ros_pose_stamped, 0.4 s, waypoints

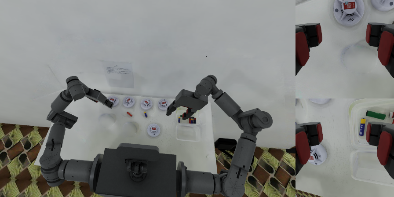R 485 -213 85, 1 26 -97, -6 -96 -26, 106. L 526 333 98, 28 -12 -95, -38 -93 1, 106. Camera -135 -40 1271, 53 4 -85, 9 -100 1
right_pose: {position: {x: 0.4853, y: -0.2126, z: 0.0850}, orientation: {x: -0.991, y: 0.032, z: -0.003, w: 0.130}}
right_gripper: {position: 0.1060}
left_pose: {position: {x: 0.5259, y: 0.3333, z: 0.0980}, orientation: {x: 0.969, y: -0.190, z: 0.152, w: 0.032}}
left_gripper: {position: 0.1060}

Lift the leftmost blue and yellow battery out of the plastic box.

right_pose: {position: {x: 0.4862, y: -0.1919, z: 0.0857}, orientation: {x: -0.986, y: 0.023, z: -0.002, w: 0.164}}
right_gripper: {position: 0.1059}
left_pose: {position: {x: 0.5257, y: 0.3329, z: 0.0977}, orientation: {x: 0.969, y: -0.189, z: 0.152, w: 0.033}}
